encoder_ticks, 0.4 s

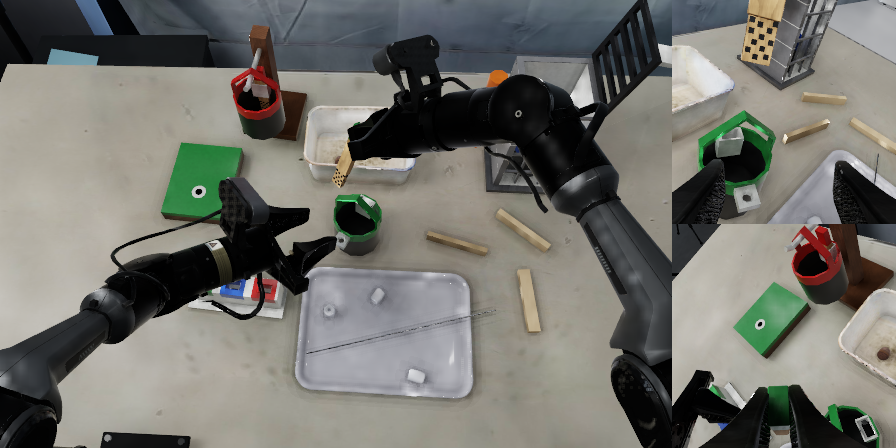R joints 24 106 -99 42 53 -24, 397 10 286, 32 70 -64, 64 -66 -39, 9. L joints -16 90 -35 65 -44 -56, 321 70 168, 52 -78 -36, -75 -61 24, 58. Camera -3 4 850, 44 5 -90, 5 -100 -3
2320,3253,927,2521,2656,1771,9,1861,3075,1647,2790,1551,1412,58

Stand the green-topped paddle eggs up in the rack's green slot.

2315,3180,954,2631,2685,2167,0,1794,2807,1809,2439,1498,1350,58
